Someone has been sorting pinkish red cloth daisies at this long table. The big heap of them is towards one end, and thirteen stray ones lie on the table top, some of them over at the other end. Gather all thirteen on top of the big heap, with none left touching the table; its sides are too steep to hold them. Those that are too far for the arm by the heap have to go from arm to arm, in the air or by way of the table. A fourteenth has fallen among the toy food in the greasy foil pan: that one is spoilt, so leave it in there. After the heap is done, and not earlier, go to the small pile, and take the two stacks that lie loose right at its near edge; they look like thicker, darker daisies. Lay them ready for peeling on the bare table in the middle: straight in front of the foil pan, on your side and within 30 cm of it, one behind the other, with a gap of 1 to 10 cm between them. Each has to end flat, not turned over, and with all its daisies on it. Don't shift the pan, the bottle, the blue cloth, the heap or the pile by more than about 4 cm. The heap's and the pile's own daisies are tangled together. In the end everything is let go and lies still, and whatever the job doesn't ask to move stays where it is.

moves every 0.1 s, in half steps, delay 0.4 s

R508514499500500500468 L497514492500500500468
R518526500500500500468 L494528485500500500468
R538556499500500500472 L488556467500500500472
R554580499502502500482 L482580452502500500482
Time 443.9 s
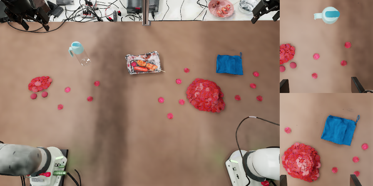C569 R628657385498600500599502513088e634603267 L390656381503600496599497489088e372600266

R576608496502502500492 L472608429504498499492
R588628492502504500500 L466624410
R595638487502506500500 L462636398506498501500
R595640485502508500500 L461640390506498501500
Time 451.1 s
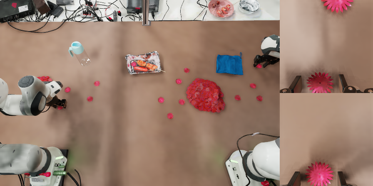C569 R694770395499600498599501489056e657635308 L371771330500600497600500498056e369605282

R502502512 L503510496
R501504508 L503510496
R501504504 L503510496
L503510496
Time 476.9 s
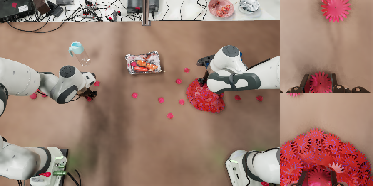C569 R595758359500600500596500528035e626609282 L417768344500600501599500488034e383608287

L678488472496494499490
L678500474494494499490
L679512478494494501490
L677520483492494501490
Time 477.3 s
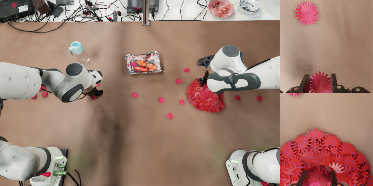C569 R595758359500600500596500528035e626609282 L430760343500600502599501486034e385606282

L680524486494494503490
L680528488494494503490
L680528488494494503490
L672536489494494503490
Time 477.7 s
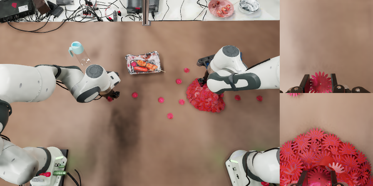C569 R595758359500600500596500528035e626609282 L457756338501600503599499486034e393609282

L664542490494494503490
L638554492494494503490
L618562494495494505490
L585568499495494505490
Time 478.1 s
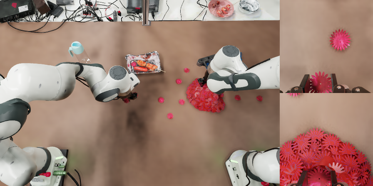C569 R595758359500600500596500528035e626609282 L482755335501600502599499486034e403615287

L561570504497494504490
L539564507497494504490
L525558505499494504490
L517546504499494504490
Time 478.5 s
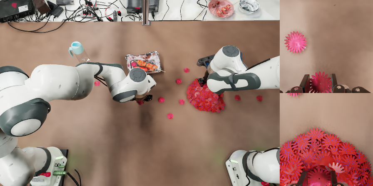C569 R595758359500600500596500528035e626609282 L498759333502600501599499486034e411622290

L514540500
L512532500
L510528499
L510526499
